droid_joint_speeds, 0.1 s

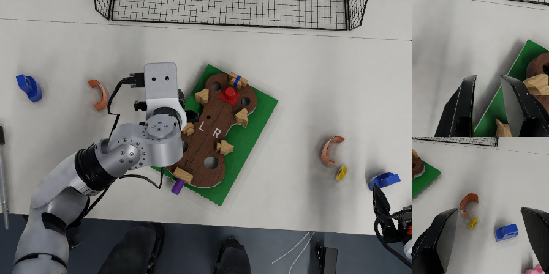R joints 25 -76 -40 -14 71 35 27, 278 -298 170, 81 29 -50, 34 -94 0, 59. L joints -57 28 -33 0 -102 32 89, 374 82 96, 67 16 -73, 26 -97 3, 22. Camera 144 -33 823, 22 5 -97, 21 -98 0

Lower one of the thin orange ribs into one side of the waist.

[0.00, 0.00, 0.00, 0.00, 0.00, 0.00, 0.00, 0.27, 0.35, 0.34, 0.39, -0.23, 0.02, 0.16, -0.01, 0.74]
